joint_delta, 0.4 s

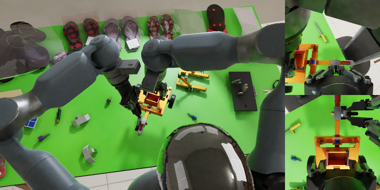R joints -125 -72 85 95 24 -2 -62, 447 -30 171, 0 0 -100, 50 87 0, 54. L joints -32 -53 65 -91 -33 27 86, 363 40 213, -43 -29 -86, -84 47 26, 12. Camera -38 104 1206, 43 -8 -90, -18 -98 0

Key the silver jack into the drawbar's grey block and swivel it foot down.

R500500500500500500499459 L494497506502495498498518
